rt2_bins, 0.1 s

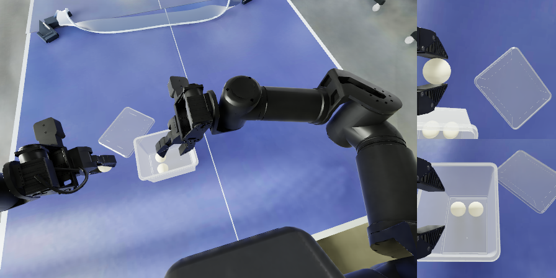R 401 60 160, 5 39 -92, 2 -92 -39, 53. L 421 275 140, 25 -6 -97, 11 -99 9, 39. Camera 148 12 747, 41 -12 -91, -27 -96 0

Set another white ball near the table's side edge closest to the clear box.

0 128 128 127 128 128 128 131 128 139 125 129 128 130 172
